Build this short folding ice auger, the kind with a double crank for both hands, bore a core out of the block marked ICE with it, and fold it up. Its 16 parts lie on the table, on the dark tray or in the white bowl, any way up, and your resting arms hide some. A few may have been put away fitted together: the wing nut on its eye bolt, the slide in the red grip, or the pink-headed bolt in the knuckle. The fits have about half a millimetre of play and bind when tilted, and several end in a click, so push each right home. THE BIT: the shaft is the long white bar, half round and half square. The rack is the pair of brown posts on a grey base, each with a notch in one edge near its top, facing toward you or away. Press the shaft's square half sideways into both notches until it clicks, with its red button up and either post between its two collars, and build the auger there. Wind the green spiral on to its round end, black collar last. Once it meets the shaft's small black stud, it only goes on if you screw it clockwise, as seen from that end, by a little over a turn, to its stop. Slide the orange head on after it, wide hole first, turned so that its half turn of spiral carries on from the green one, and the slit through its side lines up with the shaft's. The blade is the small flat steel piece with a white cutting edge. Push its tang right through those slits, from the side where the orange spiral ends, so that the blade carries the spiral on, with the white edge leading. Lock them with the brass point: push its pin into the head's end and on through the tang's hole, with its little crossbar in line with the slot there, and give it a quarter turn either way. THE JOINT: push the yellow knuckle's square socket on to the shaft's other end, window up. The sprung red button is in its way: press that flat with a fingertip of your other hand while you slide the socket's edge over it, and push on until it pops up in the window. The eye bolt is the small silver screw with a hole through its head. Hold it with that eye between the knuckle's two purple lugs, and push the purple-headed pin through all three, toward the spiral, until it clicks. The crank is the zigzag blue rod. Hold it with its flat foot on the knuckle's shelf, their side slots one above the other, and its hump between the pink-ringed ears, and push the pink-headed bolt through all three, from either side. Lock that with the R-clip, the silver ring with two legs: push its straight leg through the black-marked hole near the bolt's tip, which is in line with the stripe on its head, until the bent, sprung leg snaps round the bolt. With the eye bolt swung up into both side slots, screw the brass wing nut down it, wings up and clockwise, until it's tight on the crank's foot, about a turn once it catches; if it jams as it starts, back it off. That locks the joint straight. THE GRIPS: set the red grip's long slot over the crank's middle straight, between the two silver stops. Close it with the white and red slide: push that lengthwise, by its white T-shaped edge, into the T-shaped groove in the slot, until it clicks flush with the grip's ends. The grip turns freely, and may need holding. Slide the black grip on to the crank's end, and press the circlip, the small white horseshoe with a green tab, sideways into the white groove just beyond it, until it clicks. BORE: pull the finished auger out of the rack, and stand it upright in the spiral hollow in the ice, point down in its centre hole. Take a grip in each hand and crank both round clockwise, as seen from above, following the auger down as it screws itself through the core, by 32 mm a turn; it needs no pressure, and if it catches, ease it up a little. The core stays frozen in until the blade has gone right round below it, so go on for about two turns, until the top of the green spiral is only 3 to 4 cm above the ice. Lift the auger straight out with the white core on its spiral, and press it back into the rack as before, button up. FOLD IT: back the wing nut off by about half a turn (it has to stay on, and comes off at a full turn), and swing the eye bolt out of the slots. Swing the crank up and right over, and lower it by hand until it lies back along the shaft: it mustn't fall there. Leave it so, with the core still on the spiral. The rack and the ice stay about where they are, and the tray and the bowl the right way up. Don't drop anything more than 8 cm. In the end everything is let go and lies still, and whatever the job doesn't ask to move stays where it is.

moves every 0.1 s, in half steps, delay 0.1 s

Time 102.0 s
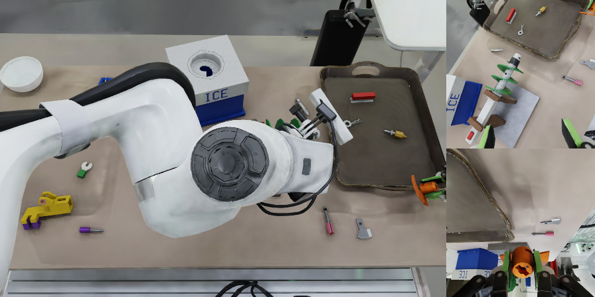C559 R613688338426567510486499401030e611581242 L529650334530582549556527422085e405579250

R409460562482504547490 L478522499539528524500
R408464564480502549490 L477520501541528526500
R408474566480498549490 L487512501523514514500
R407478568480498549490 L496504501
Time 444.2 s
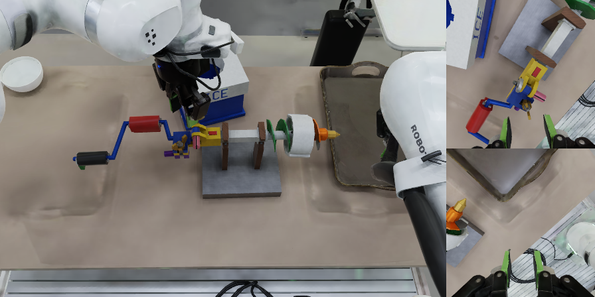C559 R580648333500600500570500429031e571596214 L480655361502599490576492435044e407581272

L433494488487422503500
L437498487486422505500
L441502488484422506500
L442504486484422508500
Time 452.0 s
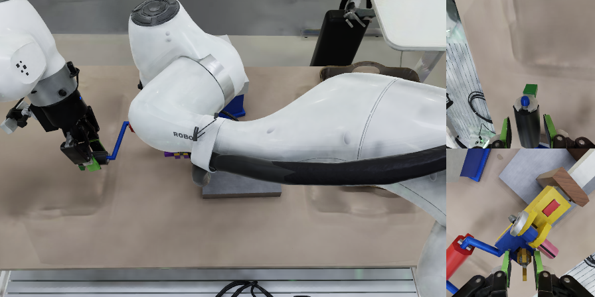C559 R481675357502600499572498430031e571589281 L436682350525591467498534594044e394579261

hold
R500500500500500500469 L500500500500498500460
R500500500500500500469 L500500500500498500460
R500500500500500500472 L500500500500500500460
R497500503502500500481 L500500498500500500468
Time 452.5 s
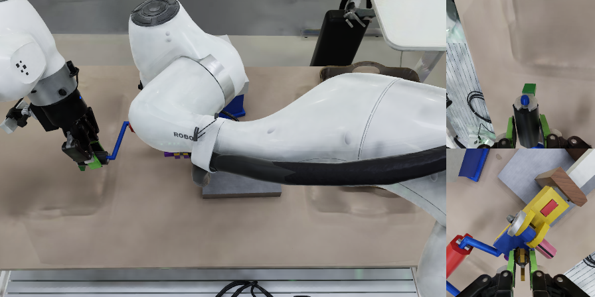C559 R481675357502600499572498430019e571589281 L436682350525591468497534594031e394579261

R497500503502500500481 L500500498500500500470
R497500503502500500481 L500500498500500500470
L500500498500500500470
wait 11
R499498504
hold
hold
R499498504
R499500504
R499498504
R499498504500462500490
R501498504500422500490
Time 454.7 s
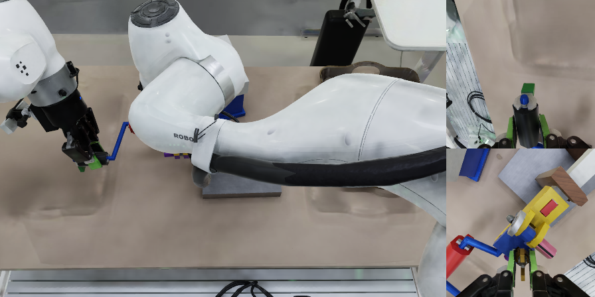C559 R481675357502600500576498435019e572589281 L436682350525591468497534594030e394579261

R501498504500410500490
R502498500498412500490
R502498499498412500490
R502498499498412500490
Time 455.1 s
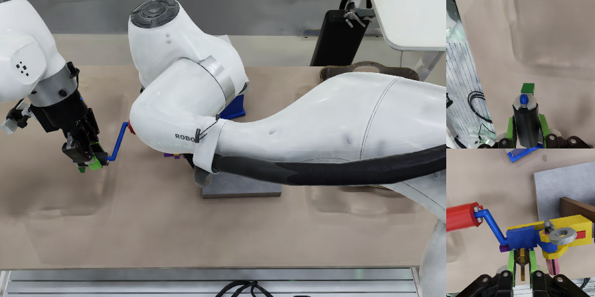C559 R480674358502600501600499496019e572589281 L436682349525591468497534594030e394579261

R503498497499412498490
R503498497499414498490
R505498497496412499490
R505498497496412499490
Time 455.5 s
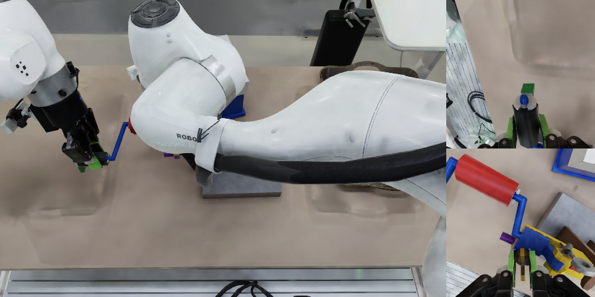C559 R480674358501600502580498559019e573589282 L436681350525591468497534594030e394579261

R503498497497412497490
R503498495497412497490
R505498497497412497490
R505498497497412497490
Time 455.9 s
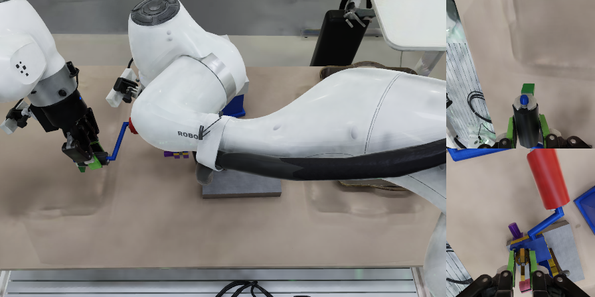C559 R480674358501600501525498597019e573589283 L436682350525591468497534594030e394579261

R503498497497414497490
R503498495497414497490
R505498497497412497490
R505498497499412498490
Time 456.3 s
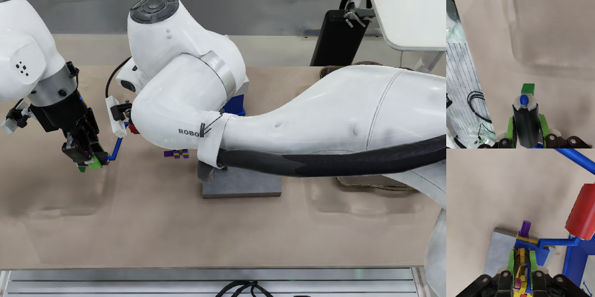C559 R480674358501600501451499587019e574590284 L436682350525591468497534594030e394579261

R505498497497412497490
R505498495497412497490
R505500497496452499490
R505500497498490500490
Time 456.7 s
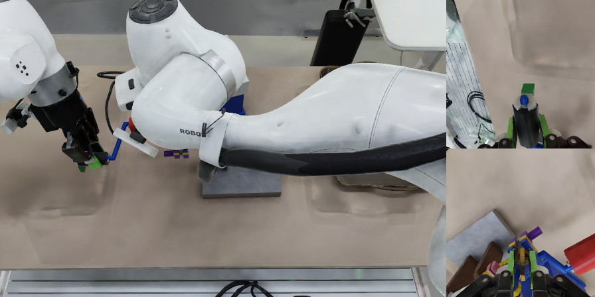C559 R480673358501600501413500550019e574590285 L436682350525591468497534594030e394579261

R505500497
R503500497
R505500495
R505500495
R505500497
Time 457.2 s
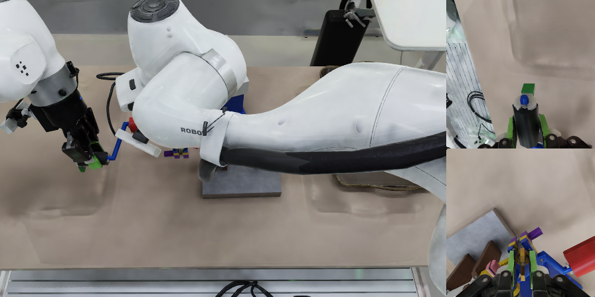C559 R481673358501600501412500548019e575589285 L436682350525591468497534594030e394579261

hold
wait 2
R502500492518500500490
R501500486537500501490
R503504480547500501490
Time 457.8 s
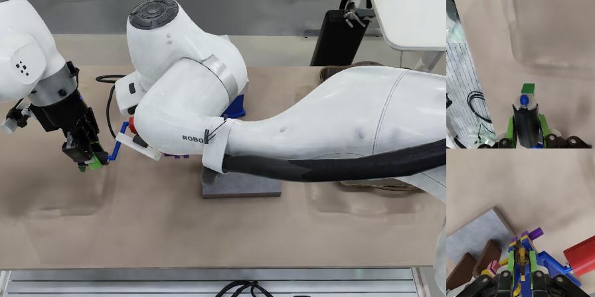C559 R481673356501599513412494547019e576587281 L436681350525591468497534594030e394579261

R502506482545500503490
R502506490543500502490
R501508486543500502490
R501508486545500503490
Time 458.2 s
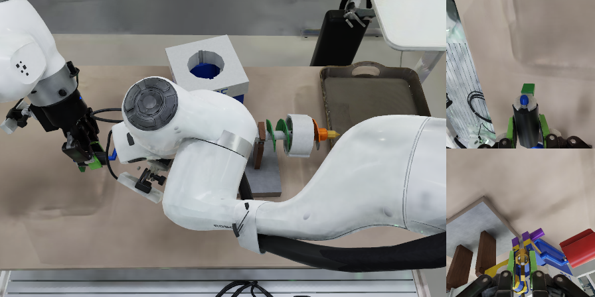C559 R481674353500590543412480543019e581583270 L436681350525591468497534594030e394579261

R501508488545500503490
R501510488544500504490
R500510490542500504490
R500512490543500502490
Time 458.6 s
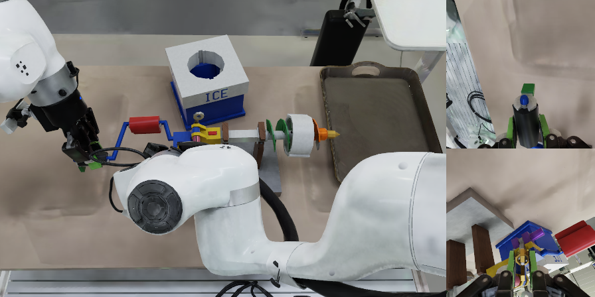C559 R481676350498572570412466533019e582582265 L436681350525591468497534594030e394579261

R500512490543500502490
R499508494526500502490
R500502498508500502490
R500496502
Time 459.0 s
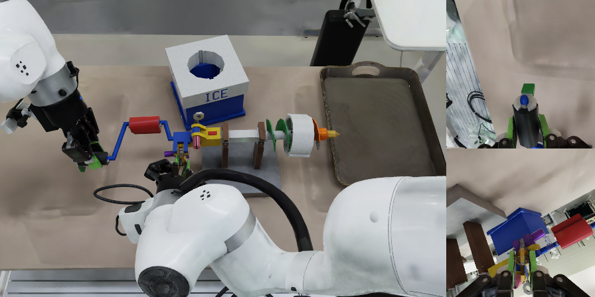C559 R481678349498557582412459526019e581582265 L436681350525591468497534594030e394579261

hold
hold
hold
R500502500500500500514
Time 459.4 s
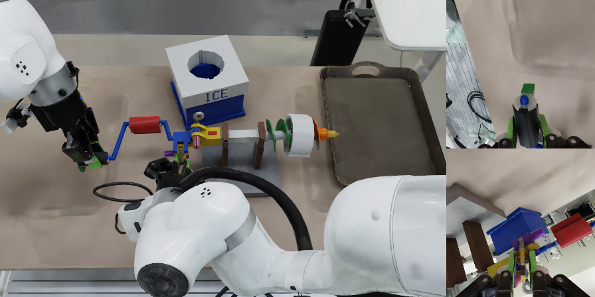C559 R481678349498557582412459526019e581582265 L436682350525591468497534594030e394579261

R500500500500500500508
R500500500500500500515
R498500500500500500508
R497502497500500500507
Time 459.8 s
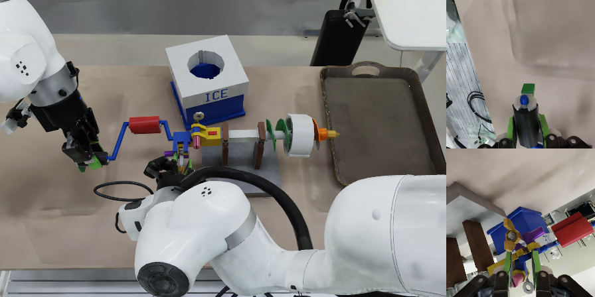C559 R482677349498557582413459526032e581582265 L436682350525591468497534594030e394579261

hold
hold
hold
hold
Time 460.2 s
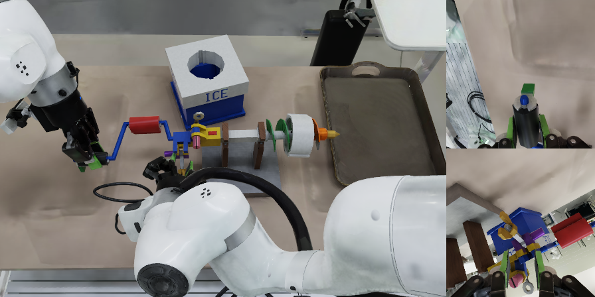C559 R481678349498557582413459526034e581582265 L436682350525591468497534594030e394579261

hold
hold
hold
hold
